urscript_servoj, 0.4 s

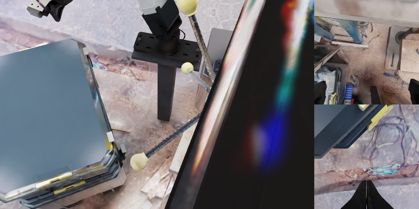R joints -105 124 81 -46 -16 -96, -63 -622 475, 25 -10 -96, -16 -98 6, 0. L joints 12 75 91 -79 5 12, 278 273 782, 47 1 -88, -2 -100 -2, 90. Camera 516 -141 1128, -45 -11 -89, -23 97 0
servoj([-1.8411, 2.1662, 1.4188, -0.7948, -0.2732, -1.6831]) # right
rq_move(255) # right
servoj([0.2164, 1.3060, 1.5960, -1.3770, 0.0950, 0.2142]) # left
rq_move(0) # left

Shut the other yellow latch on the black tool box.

servoj([-1.8872, 2.7969, 1.9066, -0.8582, -0.7603, -1.2507]) # right
